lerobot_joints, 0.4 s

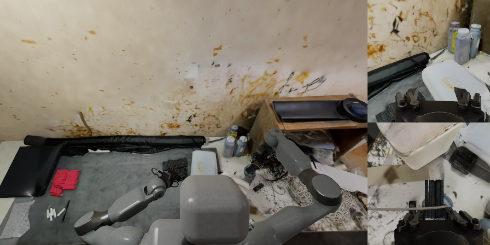R joints 60 26 -106 77 17 23 -79, 479 -450 246, -5 8 -100, 86 51 0, 36. L joints 31 -42 23 -126 -68 41 -34, 472 22 256, 70 -48 -54, -57 -82 -2, 74. Camera -113 36 1359, 67 -2 -75, -3 -100 1
{"right_j1.pos": 59.9, "right_j2.pos": 25.6, "right_j3.pos": -106.1, "right_j4.pos": 77.1, "right_j5.pos": 16.8, "right_j6.pos": 22.9, "right_j7.pos": -78.6, "right_grip.pos": 40, "left_j1.pos": 30.8, "left_j2.pos": -41.6, "left_j3.pos": 22.5, "left_j4.pos": -126.2, "left_j5.pos": -67.9, "left_j6.pos": 41.2, "left_j7.pos": -34.3, "left_grip.pos": 83}

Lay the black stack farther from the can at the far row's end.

{"right_j1.pos": 59.6, "right_j2.pos": 32.4, "right_j3.pos": -107.8, "right_j4.pos": 77.9, "right_j5.pos": 20.7, "right_j6.pos": 18.2, "right_j7.pos": -75.6, "right_grip.pos": 0, "left_j1.pos": 10.3, "left_j2.pos": -44.8, "left_j3.pos": 38.1, "left_j4.pos": -120.3, "left_j5.pos": -80.1, "left_j6.pos": 41.6, "left_j7.pos": -36.0, "left_grip.pos": 77}
